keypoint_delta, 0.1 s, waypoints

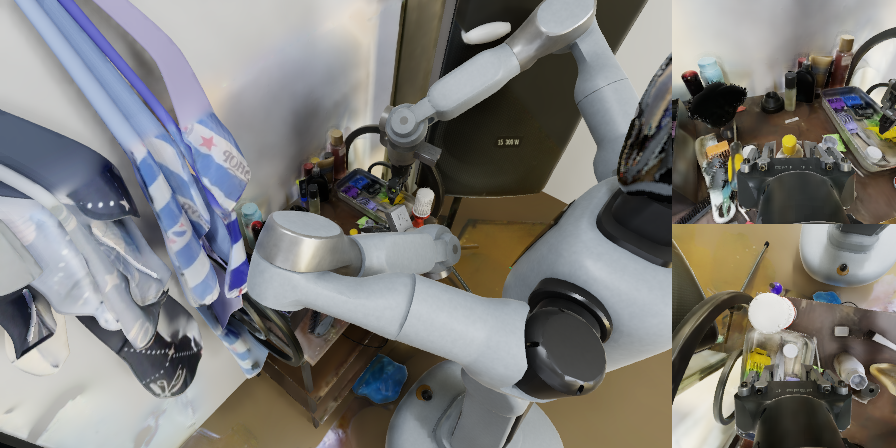R 171 805 777, 4 99 16, -51 16 -85, 39. L 48 792 633, -47 62 64, 81 0 59, 43. Camera 917, 0 77 64, 100 0 0

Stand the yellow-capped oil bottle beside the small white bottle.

R500500501498501494502499502 L505481494503500502496500497
